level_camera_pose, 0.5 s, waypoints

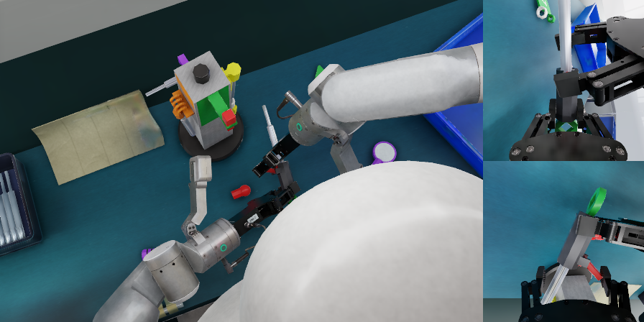R 56 936 267, -32 95 -6, -64 -26 -72, 69. L 82 960 211, 75 30 59, 45 -88 -12, 24. Camera 1034, 0 96 27, 100 0 0
R514734317468595494436474428069 L520740303575530559545412488024

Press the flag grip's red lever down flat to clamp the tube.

R517735318462592490420461455069 L520740303575530559545412487000
